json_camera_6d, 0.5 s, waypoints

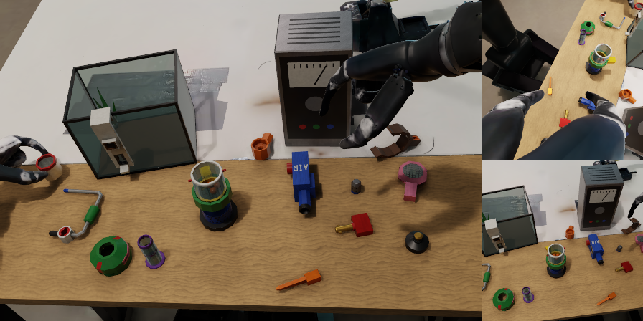R 115 -40 605, -55 69 47, -31 -69 66, 53, tips -18 67 182, -20 141 190, -26 87 129, -44 91 126, -64 96 121. L -365 8 936, 86 25 44, -11 -75 65, 35, tips 10 93 158, 9 157 163, 19 114 109, 37 109 105, 54 114 103. Camera 710, -14 -63 -76
{"right": {"position": [0.115, -0.040, 0.605], "rotation": [-0.778, -0.217, -0.590, -0.308, -0.687, 0.659], "gripper": 0.053, "thumb": [-0.018, 0.067, 0.182], "index": [-0.020, 0.141, 0.190], "middle": [-0.026, 0.087, 0.129], "ring": [-0.044, 0.091, 0.126], "little": [-0.064, 0.096, 0.121]}, "left": {"position": [-0.365, 0.008, 0.936], "rotation": [-0.492, 0.607, 0.624, -0.111, -0.755, 0.647], "gripper": 0.035, "thumb": [0.010, 0.093, 0.158], "index": [0.009, 0.157, 0.163], "middle": [0.019, 0.114, 0.109], "ring": [0.037, 0.109, 0.105], "little": [0.054, 0.114, 0.103]}}

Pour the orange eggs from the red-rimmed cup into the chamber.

{"right": {"position": [0.115, -0.040, 0.605], "rotation": [-0.780, -0.216, -0.588, -0.307, -0.687, 0.659], "gripper": 0.056, "thumb": [-0.018, 0.068, 0.182], "index": [-0.020, 0.140, 0.190], "middle": [-0.026, 0.087, 0.129], "ring": [-0.044, 0.091, 0.126], "little": [-0.064, 0.096, 0.121]}, "left": {"position": [-0.373, 0.001, 0.942], "rotation": [-0.466, 0.622, 0.630, -0.122, -0.750, 0.650], "gripper": 0.000, "thumb": [0.010, 0.093, 0.158], "index": [0.009, 0.157, 0.163], "middle": [0.019, 0.114, 0.109], "ring": [0.036, 0.109, 0.105], "little": [0.054, 0.114, 0.103]}}
